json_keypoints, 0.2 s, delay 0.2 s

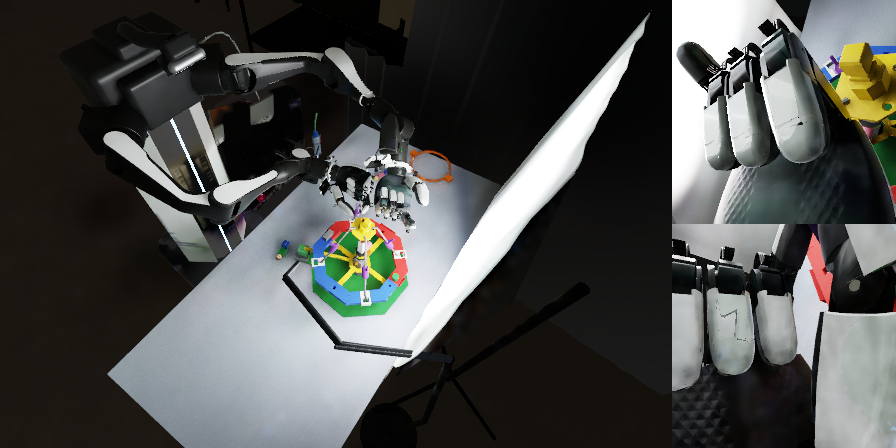R 454 174 197, 69 -57 -44, -64 -77 -2, 14, tips 39 87 65, 40 49 70, 23 74 8, 39 72 -5, 53 72 -17. L 623 168 360, 96 -16 23, 10 -57 -82, 40, tips 29 -105 73, 31 -40 76, 20 -74 9, 32 -73 -5, 47 -73 -20. Camera 792 -290 1024, -36 40 -84, 74 67 0
{"right": {"points": [370.9, 241.9, 249.9, 465.0, 186.9, 197.0, 443.4, 161.0, 196.2], "thumb": [39.2, 87.4, 65.5], "index": [39.6, 48.6, 70.4], "middle": [23.3, 73.7, 8.2], "ring": [38.7, 71.9, -4.9], "little": [52.6, 72.3, -16.8]}, "left": {"points": [508.0, 188.1, 332.0, 626.0, 151.3, 335.2, 620.2, 185.4, 384.0], "thumb": [29.4, -105.3, 72.7], "index": [30.6, -39.9, 75.6], "middle": [19.5, -73.8, 8.9], "ring": [32.2, -72.9, -4.6], "little": [47.3, -72.7, -19.9]}}

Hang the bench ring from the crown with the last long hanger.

{"right": {"points": [372.8, 240.4, 238.3, 462.0, 179.9, 184.4, 449.1, 164.6, 184.0], "thumb": [39.2, 87.7, 65.6], "index": [39.6, 48.5, 70.4]}, "left": {"points": [508.1, 188.0, 332.0, 626.4, 149.7, 333.0, 620.0, 187.0, 386.3], "thumb": [29.5, -105.2, 72.7], "index": [30.6, -40.5, 75.4], "ring": [32.1, -72.9, -4.7]}}
